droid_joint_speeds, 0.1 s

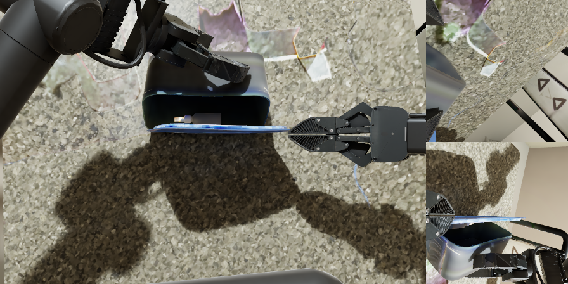R joints -4 -71 37 -105 -27 -20 43, 344 -143 136, 12 88 -45, 98 -2 22, 2. L joints -48 20 -45 -80 53 70 -27, 470 -54 98, 0 -76 -65, -68 -48 56, 108. Camera 145 4 894, 23 -3 -97, -1 -100 2

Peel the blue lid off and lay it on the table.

[-0.47, 0.28, 0.06, 0.27, -0.42, 0.62, 0.69, 1.00, -0.01, 0.00, -0.02, 0.00, 0.00, 0.00, -0.01, 0.00]
